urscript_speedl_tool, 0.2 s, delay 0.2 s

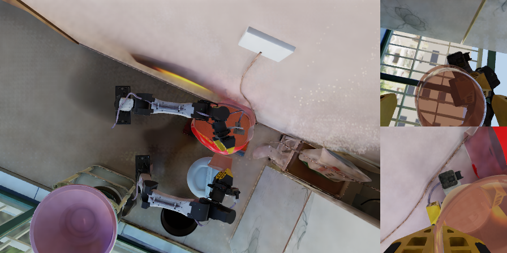R 169 1294 -209, 40 24 89, -53 85 1, 4. L 171 1347 -120, 27 7 -96, 19 -98 -2, 94. Camera 1997, 1 100 -1, 100 -1 0

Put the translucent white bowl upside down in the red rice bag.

speedl(in_tool([0.000, 0.000, 0.000, 0.00, 0.00, 0.00]), a=5) # right
rq_move(255) # right
speedl(in_tool([0.000, 0.000, 0.000, 0.00, 0.00, 0.00]), a=5) # left
rq_move(0) # left
